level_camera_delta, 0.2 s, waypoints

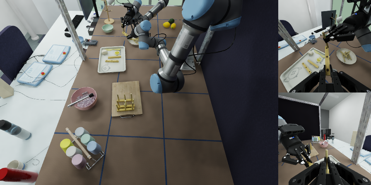R -152 708 1217, -44 28 -85, -89 0 46, 9. L -90 766 1138, -44 68 58, 80 0 60, 18. Camera 1015, -1 82 57, 100 1 0

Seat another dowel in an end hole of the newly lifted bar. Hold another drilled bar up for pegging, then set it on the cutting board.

R494503497501500499491 L500500500500500500482
